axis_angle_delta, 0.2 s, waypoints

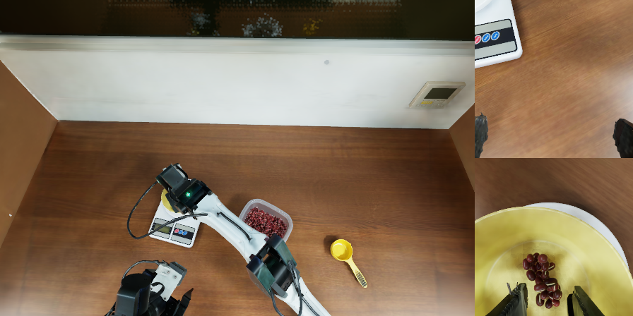R 419 217 78, 42 28 -86, 56 -83 0, 24. L 146 188 136, 56 -30 -77, -47 -88 1, 90. Camera 67 19 941, 50 2 -87, 4 -100 0

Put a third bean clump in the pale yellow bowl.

right position: 0.0 -0.1 0.0; rotation: 0.16 0.54 -0.83 0.4; gripper: 2.5
left position: 0.0 0.0 0.0; rotation: 0.75 0.18 0.64 0.1; gripper: 9.0
